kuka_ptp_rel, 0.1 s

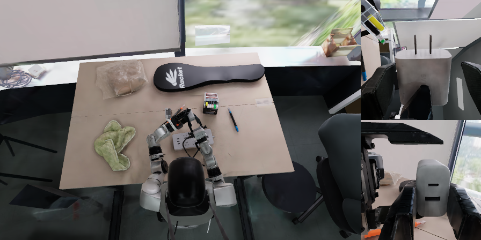R joints -21 -3 11 -13 -5 3 5, 366 -40 166, 89 37 25, 34 -92 18, 29. L joints -54 -1 29 27 -92 69 13, 383 -32 176, 51 -84 17, -8 15 99, 69. Camera -29 13 1066, 39 0 -92, -4 -100 -2

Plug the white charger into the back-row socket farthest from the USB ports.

R: PTP_REL {A1 -0.06, A2 -0.05, A3 -0.02, A4 0.05, A5 0.06, A6 0.00, A7 0.01}
R: GRIP(0.0)
L: PTP_REL {A1 1.52, A2 0.46, A3 0.85, A4 -1.53, A5 -2.41, A6 1.60, A7 2.13}
L: GRIP(68.9)
